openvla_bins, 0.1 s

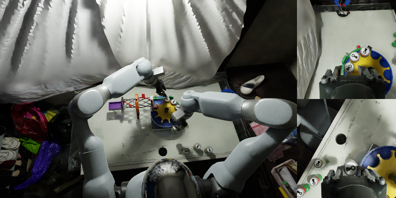R 165 176 1071, -13 55 82, -58 -72 39, 40. L 109 -39 1110, 49 37 79, 7 88 -46, 45. Camera 1230, 0 -46 -89

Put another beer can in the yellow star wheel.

132 122 129 127 128 127 0 128 128 128 128 128 128 112
